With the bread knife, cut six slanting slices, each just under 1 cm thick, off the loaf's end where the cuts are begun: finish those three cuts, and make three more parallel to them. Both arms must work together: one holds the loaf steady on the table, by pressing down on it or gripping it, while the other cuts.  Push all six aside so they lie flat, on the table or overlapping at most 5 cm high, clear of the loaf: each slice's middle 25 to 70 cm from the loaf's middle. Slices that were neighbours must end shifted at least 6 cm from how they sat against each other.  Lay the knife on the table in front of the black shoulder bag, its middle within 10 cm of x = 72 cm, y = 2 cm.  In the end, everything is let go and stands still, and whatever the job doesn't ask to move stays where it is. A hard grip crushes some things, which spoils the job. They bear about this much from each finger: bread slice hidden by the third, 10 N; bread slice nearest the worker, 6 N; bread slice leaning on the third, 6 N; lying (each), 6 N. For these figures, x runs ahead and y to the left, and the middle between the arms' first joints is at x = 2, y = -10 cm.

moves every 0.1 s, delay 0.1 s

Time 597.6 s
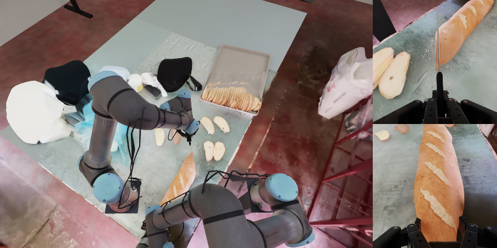C561 R460794266519581555587511453066 L497783380509586450402500482013

L499521497479500496490
L499522498478500496490
L499520498481500496490
L499518499483500497490
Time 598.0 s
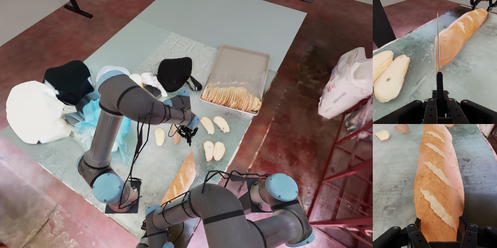C561 R460794266519581555587511453066 L497787379511576436402500483013

L500514497488500498490
L500511495492500499490
L501508490496500499490
L502506486
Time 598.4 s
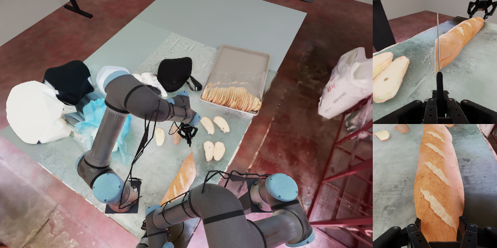C561 R460794266519581555587511453066 L497791378512569428401499483013

L502505483500499500490
L503504481
L501504489503500501490
L500504498505500501490
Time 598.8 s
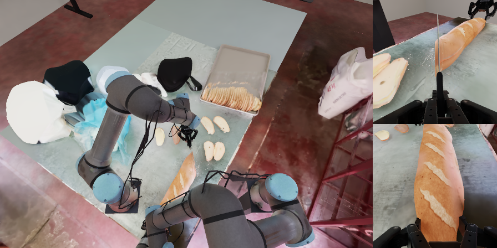C561 R460794266519581555587511453066 L498792375513568428402499482013

L498505508507500502490
L496506515509500502490
L497506513509500502490
L498506509509500502490
